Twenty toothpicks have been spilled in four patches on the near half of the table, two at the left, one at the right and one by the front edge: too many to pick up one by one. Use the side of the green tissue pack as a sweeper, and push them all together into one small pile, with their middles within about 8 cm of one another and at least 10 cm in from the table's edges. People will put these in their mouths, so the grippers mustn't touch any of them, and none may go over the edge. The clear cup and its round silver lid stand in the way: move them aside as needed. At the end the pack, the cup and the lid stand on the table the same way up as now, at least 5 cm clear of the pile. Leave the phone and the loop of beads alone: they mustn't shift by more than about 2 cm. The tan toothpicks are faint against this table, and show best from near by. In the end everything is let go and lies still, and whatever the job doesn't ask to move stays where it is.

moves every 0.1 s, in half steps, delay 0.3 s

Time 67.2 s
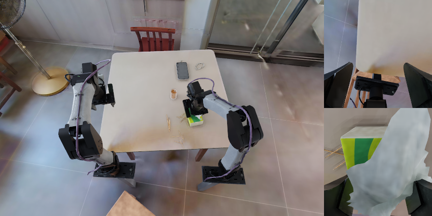C560 R539724366495595532597498523069 L423691361494595529598500520086

R411512464490506501490
R411512462490506501490
R424512465492506499490
R434512466492506499490
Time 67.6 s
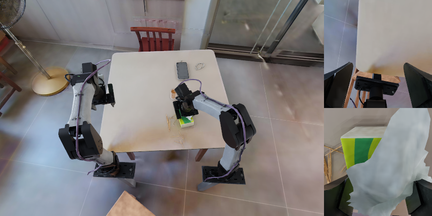C560 R526724363493595531597499526069 L423691361494595529598500520086

R456512471492506497490
R472512474492506497490
R489506479492506497490
R499498480492506499490
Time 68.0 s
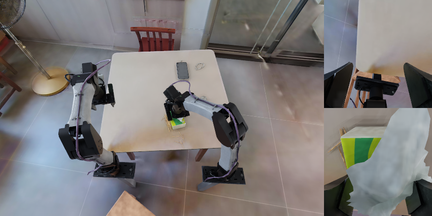C560 R515724361492595531596499527069 L423691361494595529598500520086

R515478485492504499490
R527460490494504498490
R539440487494506498490
R547420485494506498490
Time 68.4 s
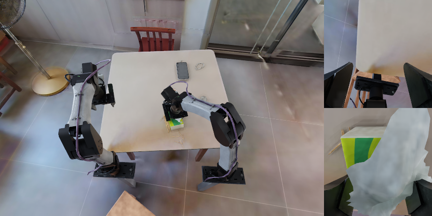C560 R514725361493595531597499526069 L423691361494595529598500520086

R554412466496516498490
R553408450500526498490
R546412431504538500490
R547428417504548500490
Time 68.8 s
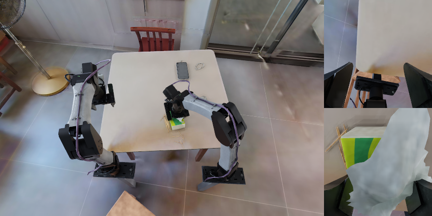C560 R519723360495596526597499523069 L423691361494595529598500520086

R554448404502556496490
R552460400502558494490
R552464404504560494490
R552466408506562496490
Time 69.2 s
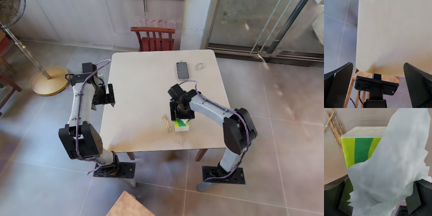C560 R523715351497596526600502505069 L423691361494595529598500520086

R554470410508564495490
R556472410508564493490
R558474410508564493490
R558476410506564494490
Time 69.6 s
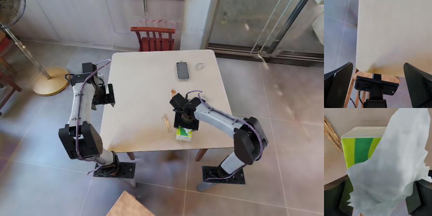C560 R528714338505597525598501479069 L423691361494595529598500520086

R562484410505564492490
R562488412505564492490
R563500416505560492490
R561506424505556492490
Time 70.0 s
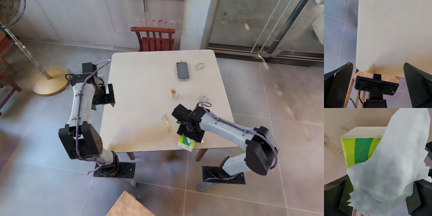C560 R532713325511597523589501453069 L423691361494595529598500520086

R551500449505542492490
R542508467505532492490
R535514480506522494490
R533516482506516494490
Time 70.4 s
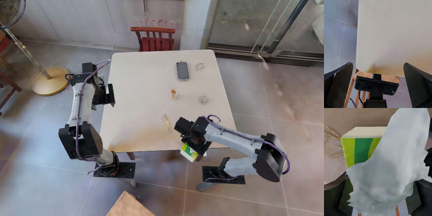C560 R537717314518597519575499434070 L423691361494595529598500520086

R521512491508510497490
R510508499510506501490
R508508501510504501490
R510506503508502499490
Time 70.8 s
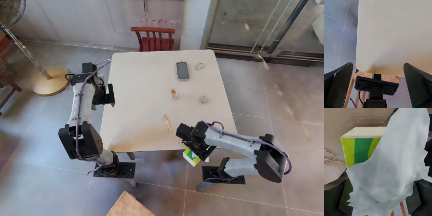C560 R541721311523596516569495428070 L423691361494595529598500520086

R508504503508500499490
R510500503508500497490
R510504501508500497490
R510508501506500498490
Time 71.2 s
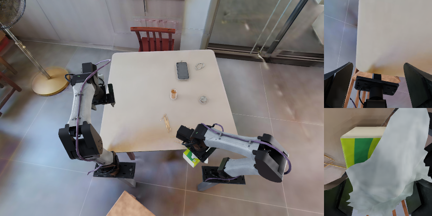C560 R541724311522596516568497427070 L423691361494595529598500520086

R510508501506500498490
R510504503506500498490
R510502503506500498490
R512502501506500498490
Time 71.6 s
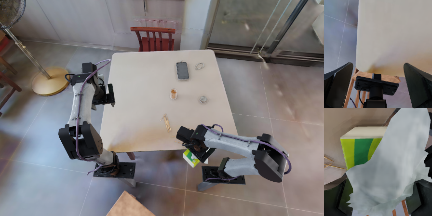C560 R541725311521596517568498427069 L423691361494595529598500520086

R512502503506500498490
R512502501506500498490
R510502501506500498490
R512502501506500498490
R512502501506500498490
R505502510506502498490
R499502516506502498490
R484502533506504498490
R467502548506504498490
R452500565506506500490
R441502578510506503490
R428504593515508509490
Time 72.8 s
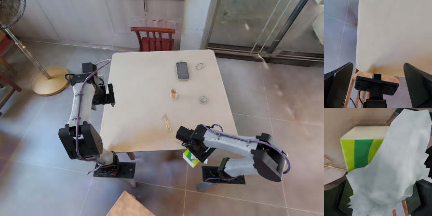C560 R540725312524596515568495427069 L423691361494595529598500520086

R415506608521508515490
R400508623529510520490
R404514619538510526490
R407516616546510531490
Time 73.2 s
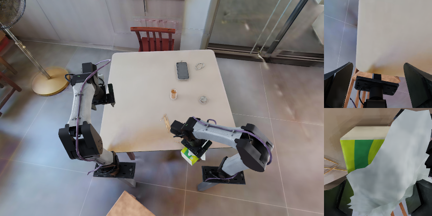C560 R538724314535594503566478428069 L423691361494595529598500520086

R400518627546510533490
R409518616544510529490
R400518629542510527490
R400518631540512523490
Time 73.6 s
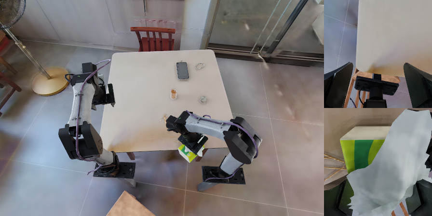C560 R535724318536593501565476428069 L423691361494595529598500520086

R408516622540512523490
R410520622538512522490
R416520618535512518490
R412516626531514516490
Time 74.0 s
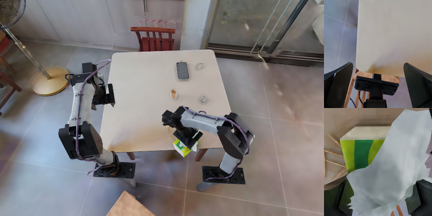C560 R526724327532595504565481426069 L423691361494595529598500520086

R414518628529514512490
R427520615525514510490
R439522604520512507490
R459520579516510503490
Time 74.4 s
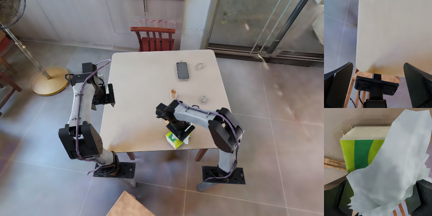C560 R516724338527596509564489424069 L423691361494595529598500520086

R472518562514510501490
R489516539512508499490
R498510528512508497490
R507494514512508497490
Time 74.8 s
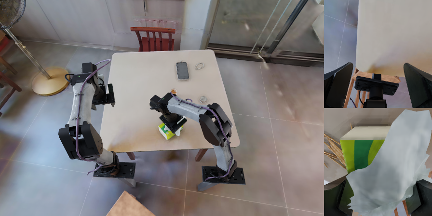C560 R508724349524596512562494422069 L423691361494595529598500520086

R514482503510506497490
R529468488510506497490
R544452475510506497490
R565448480510506497490
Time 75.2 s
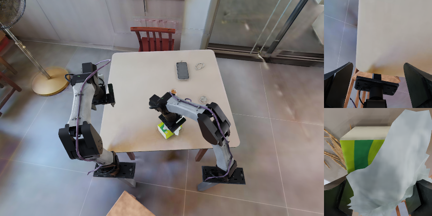C560 R508725349524596512561495421069 L423691361494595529598500520086

R583446486508504495490
R593452506508502495490
R598456522510502497490
R596460530512498497490
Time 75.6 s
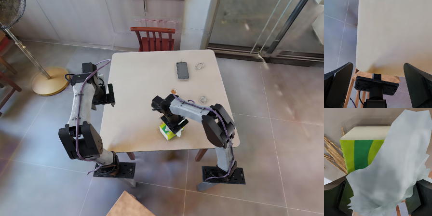C560 R513724346524596513559496420069 L423691361494595529598500520086

R596462528512496497490
R594462530512494497490
R594462530512492497490
R594462530512492497490
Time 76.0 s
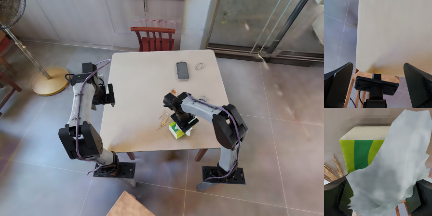C560 R527723349524597511556496418069 L423691361494595529598500520086

R588464526512492495490
R567464518512492495490
R555472514512492495490
R547478511512492495490
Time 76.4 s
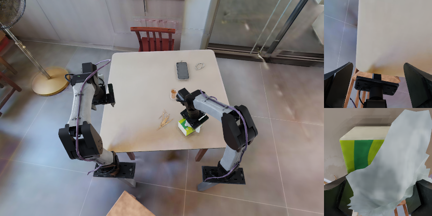C560 R540722354522597512556497417069 L423691361494595529598500520086

R545480511510494495490
R535484508510496495490
R524484506512496495490
R518488503510498495490
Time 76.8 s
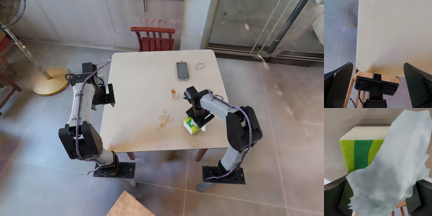C560 R546724355522597512558497419069 L423691361494595529598500520086

R518490503510498495490
R518492503508500495490
R518496503508500495490
R518500501508500493490
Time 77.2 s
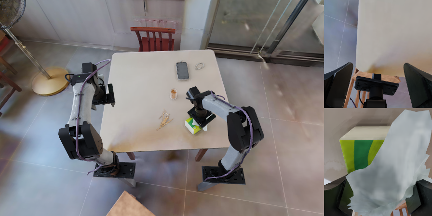C560 R547725356521597514559499419069 L423691361494595529598500520086

R518500501506500494490
R518498501506500494490
R518498499504500494490
R518498501504500494490
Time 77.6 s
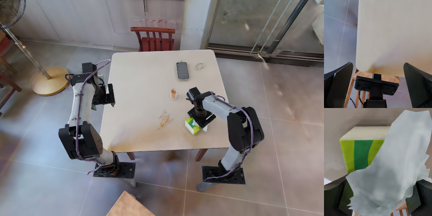C560 R547725356521597515559500419069 L423691361494595529598500520086

R518498501504500494490
R518498501504500494490
R518498499504500494490
R518498499504502494490
R518498499504502494490
R518486499504502494490
R518474499504502494490
R516444499504500494490
R512416501506498494490
R500404496506486494490
R491404487506476494490
R480422471504464494490
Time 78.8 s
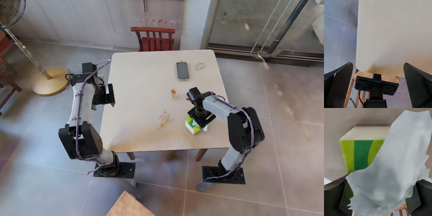C560 R547724356521597516560500420069 L423691361494595529598500520086

R469436462502454494490
R462446464504448494490
R460448469506446496490
R456446471506446498490
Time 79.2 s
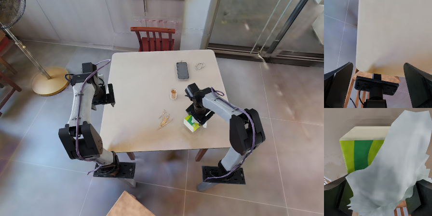C560 R543717355518596519570501429069 L423691361494595529598500520086

R454446475508444501490
R450448477508444503490
R447448481510444505490
R443448484511444507490
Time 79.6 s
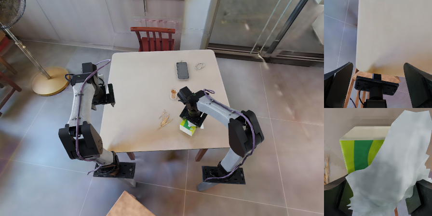C560 R535717350515597521587497450069 L423691361494595529598500520086

R439450486513444507490
R437450488513444509490
R435452490513444509490
R435454490511444509490
